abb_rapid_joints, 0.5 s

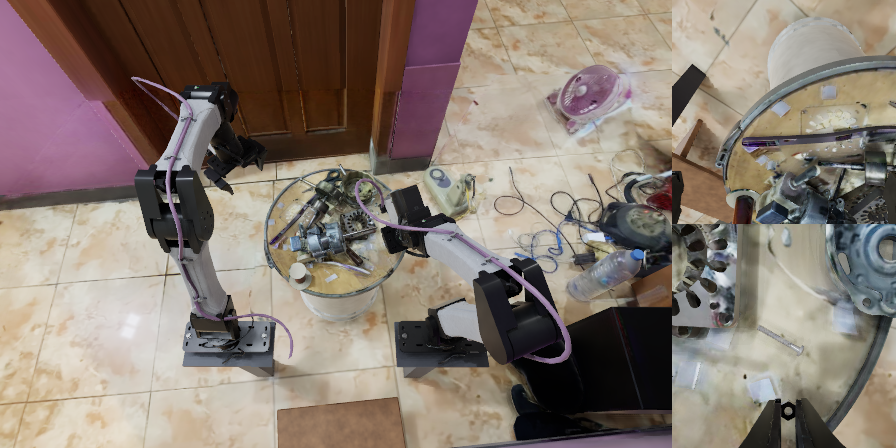R joints 21 71 31 -24 0 0, 246 -154 66, 41 15 -90, 37 -93 1, 6. L joints -2 112 103 -85 7 -48, 352 217 170, -8 -12 -99, 73 -69 3, 89. Camera -181 -27 968, 45 2 -89, 0 -100 -2
T_ROB_R: MoveAbsJ [21.3,70.6,30.6,-24.1,0.3,-0.3], vmax, fine, tool0;
T_ROB_R: g_MoveTo 5.9;
T_ROB_L: MoveAbsJ [-1.9,112.4,102.8,-84.8,7.1,-48.3], vmax, fine, tool0;
T_ROB_L: g_MoveTo 89.2;

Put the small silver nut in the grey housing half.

T_ROB_R: MoveAbsJ [11.5,87.5,47.5,-27.2,-8.1,-19.2], vmax, fine, tool0;
T_ROB_R: g_MoveTo 0.9;
T_ROB_L: g_MoveTo 89.6;
